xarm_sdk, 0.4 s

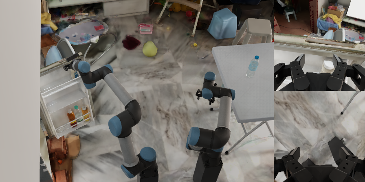R 325 -247 762, 0 -1 -100, -66 -75 0, 85. L 623 719 1039, 73 40 -56, 50 -86 4, 61. Camera -1178 539 2800, 64 -11 -76, -17 -98 0
right.set_servo_cartesian([325.3, -247.5, 762.1, 179.9, -0.3, -41.3])
right.set_gripper_position(849)
left.set_servo_cartesian([623.0, 719.1, 1039.2, 176.1, -55.9, 33.4])
left.set_gripper_position(614)

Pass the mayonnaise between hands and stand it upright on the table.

left.set_servo_cartesian([562.1, 687.4, 1001.8, 177.2, -62.4, 24.3])
left.set_gripper_position(615)
